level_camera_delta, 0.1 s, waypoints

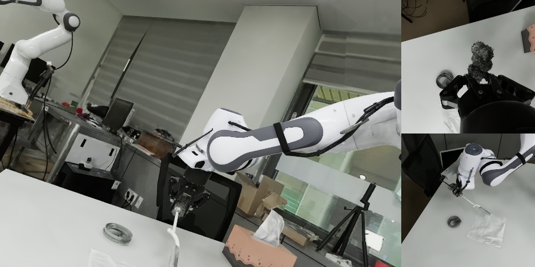R 16 186 811, -2 95 32, 99 -2 13, 41. Camera 314, -3 -7 100, 90 -44 0

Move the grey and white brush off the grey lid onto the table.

R505505510501479501461
